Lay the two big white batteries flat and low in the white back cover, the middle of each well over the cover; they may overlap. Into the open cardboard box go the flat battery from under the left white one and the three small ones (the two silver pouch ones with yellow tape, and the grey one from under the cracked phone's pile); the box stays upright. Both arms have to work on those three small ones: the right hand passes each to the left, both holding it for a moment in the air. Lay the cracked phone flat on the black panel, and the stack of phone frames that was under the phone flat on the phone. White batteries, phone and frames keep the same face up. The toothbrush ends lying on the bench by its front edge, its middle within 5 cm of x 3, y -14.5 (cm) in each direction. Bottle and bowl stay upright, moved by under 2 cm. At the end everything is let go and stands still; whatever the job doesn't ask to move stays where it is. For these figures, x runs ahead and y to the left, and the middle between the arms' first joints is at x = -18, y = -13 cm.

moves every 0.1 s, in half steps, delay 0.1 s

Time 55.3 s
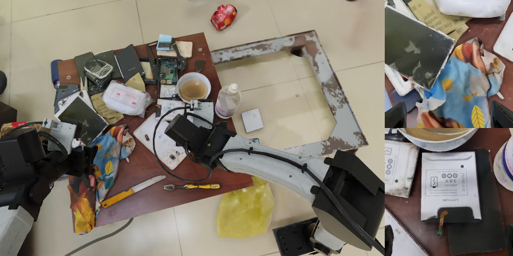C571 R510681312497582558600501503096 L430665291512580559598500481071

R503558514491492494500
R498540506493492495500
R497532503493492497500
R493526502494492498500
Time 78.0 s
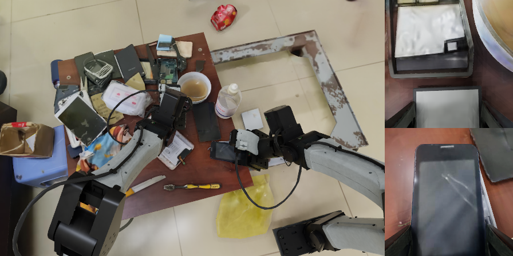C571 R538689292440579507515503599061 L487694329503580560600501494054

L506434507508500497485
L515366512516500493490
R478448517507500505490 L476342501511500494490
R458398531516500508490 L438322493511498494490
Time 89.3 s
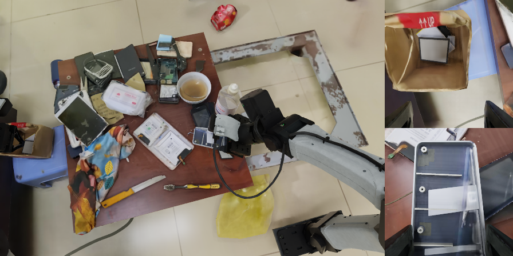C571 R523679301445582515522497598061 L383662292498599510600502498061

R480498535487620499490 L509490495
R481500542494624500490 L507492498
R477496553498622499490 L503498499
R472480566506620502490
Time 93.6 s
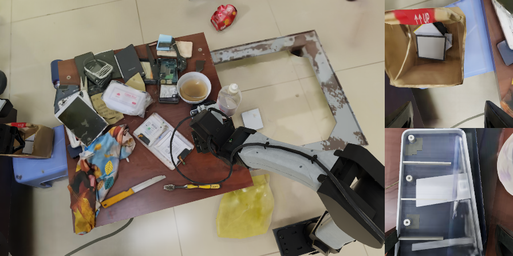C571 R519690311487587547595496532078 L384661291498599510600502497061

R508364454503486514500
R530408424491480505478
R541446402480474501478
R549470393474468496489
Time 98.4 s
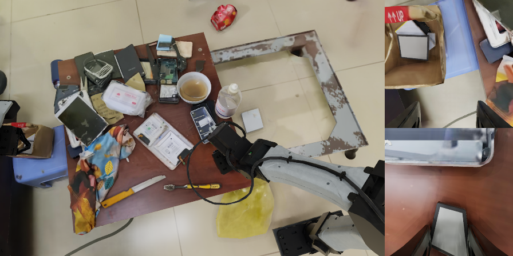C571 R529694293485595527588500548032 L390662290504599511600496497048

R502498501500500500482 L653496500502498447500
R490444509506500507482 L653498498501498444500
R479390520512500513490 L655496499499496444500
R459360522519488523490 L655494499498496441500
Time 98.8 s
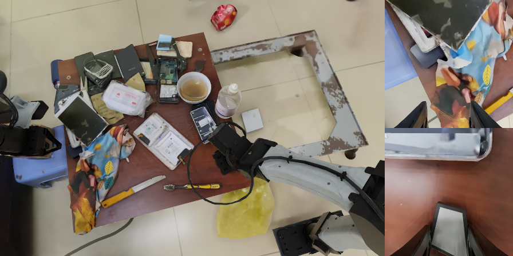C571 R530694292487596526588499548032 L412662290528595512596473494036

R438344527526476532490 L655492501496496440500
R425388509523450533490 L655490501493496441500
R419434494520430532490 L655490501493496441500
R410460484517414533490 L653488498489496440500
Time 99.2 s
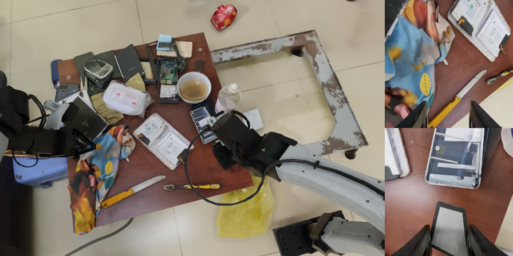C571 R526677295478592532583501555032 L436663289553585509585448494036

R410470471518408531490 L653486494485496440500
R413482463516404530490 L649486494483496440500
R415492460514402529490 L647484492482496441500
R419492461512406529490 L637490492481496450500
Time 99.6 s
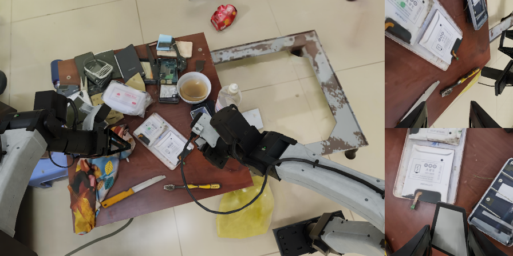C571 R510672294448582524549506587032 L462664290575565507566425494036

R417476465513410531490 L628494491479496455500
R423456476515426534490 L599500490478496468500
R431446485515440534490 L572506486478496480500
R453454488511460526490 L539502488481494488500
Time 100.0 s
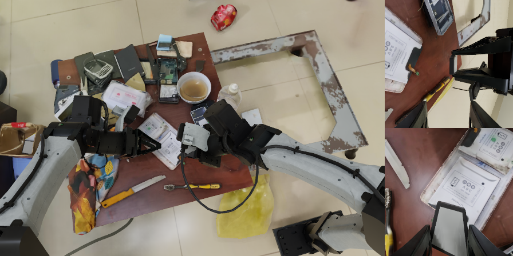C571 R501674290435576503512506599032 L482665290586551505551414496036

R467464491507474520490 L521500491483496493500
R476468495505486515490 L509496493487496495500
R478470500503490514490 L508496497493498495500
R480470501504494512490 L506496496495500496500
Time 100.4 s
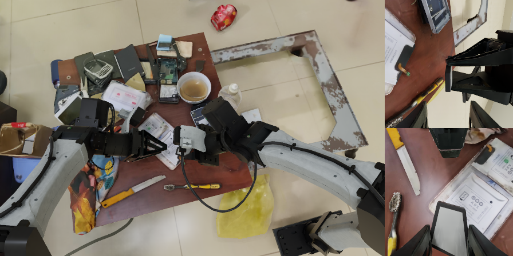C571 R499673289432573497500504600032 L484666289587549504549413502036

R480470503502494512490 L507496494
R485476500501496509490 L506498496
R489484500502498507490 L504500495
R496494499 L503500497
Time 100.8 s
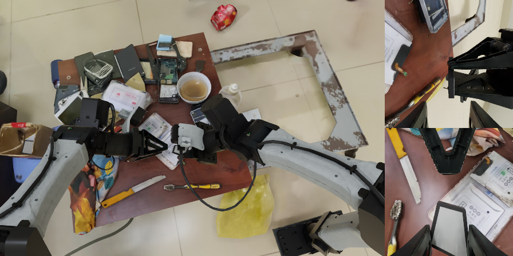C571 R496669289428570496497503600032 L485665289588548504547412502036

hold
hold
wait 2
L516508502500508500500
L535516503500516500500
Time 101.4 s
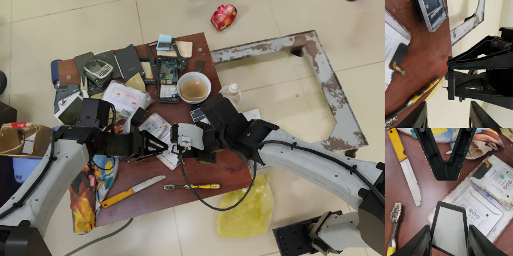C571 R496669289428569496497502600032 L485665289588547504547412503036

L546520510504514501500
L545528518506510500500
L526524517504504501500
L510524513
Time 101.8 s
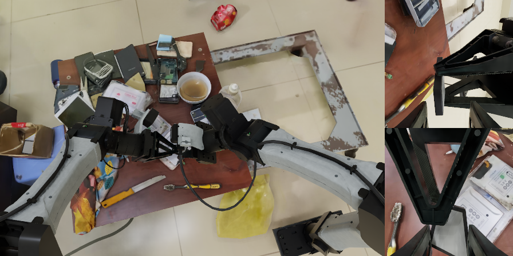C571 R496669289428569496497502600032 L493666288588547497547412498036

L500522515497500501485
L499522514499500502485
L499520514499500502481
L499516514499500502488
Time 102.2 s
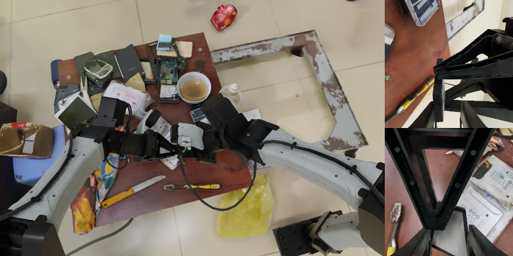C571 R496669289428569496497502600032 L493667287588547497547412499019

L499512514502500501484
L497502512502500501489
L497500507504500501494
L497500507504500501495
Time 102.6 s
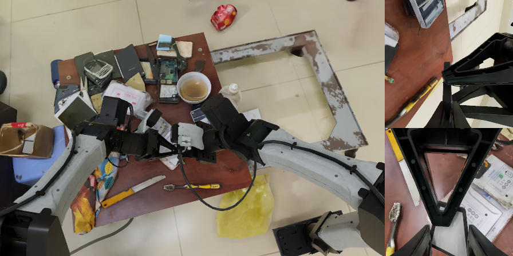C571 R496669290428569497498502600032 L493669288588547496547412501006

R501500496 L498500506504500501495
L499500504
R501500496
R501500496
R501500496
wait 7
R499500497497498501526
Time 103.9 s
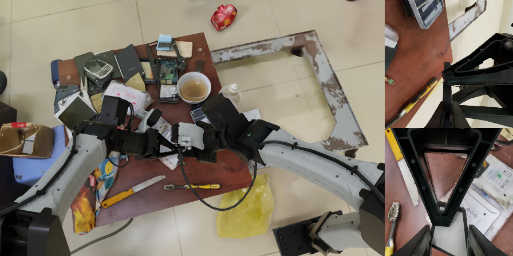C571 R496669290428569498498501600032 L494669289588547496547412501006

R499500497497498501526
R499500497498498499518
R498500506 L500496494493498497495
R522478509 L502496494493498495495
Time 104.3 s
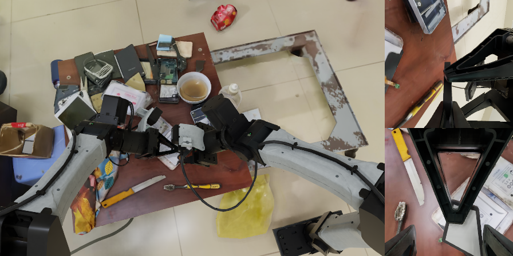C571 R496669288428569494497504600057 L493669290587549497549413496006

R543458511 L503496493493498495495
R577438507506500502500 L476482495493498497495
R595428503509498506500 L448470496493498497495
R607440495510496506540 L408460509502494507495
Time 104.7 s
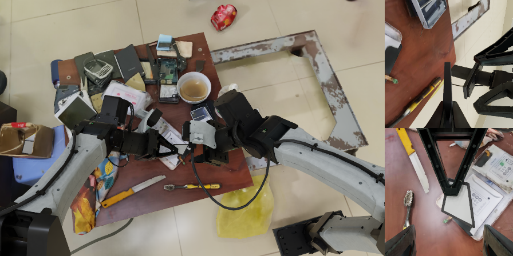C571 R506663288429570495500507600058 L492669288587549495549413502006

R608454489511492504540 L385460523513494516495
R584472488509490504519 L372476525517492533495
R561480492511490504500 L364492523518492548494
R530492495509490504500 L359502519514490557495
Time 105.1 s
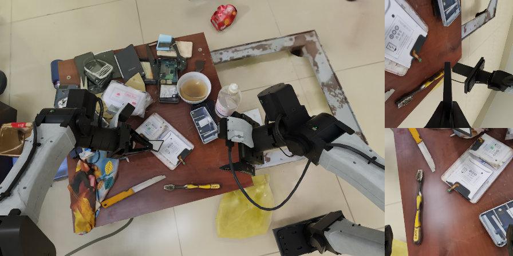C571 R523655287428569496501507600097 L474663290582557499557418507006

R512498496508492501500 L353500517511490565495
R503502499506492500500 L350498516508488566495
R502506501 L346494514508486568495
R502506501 L343496511503486568495
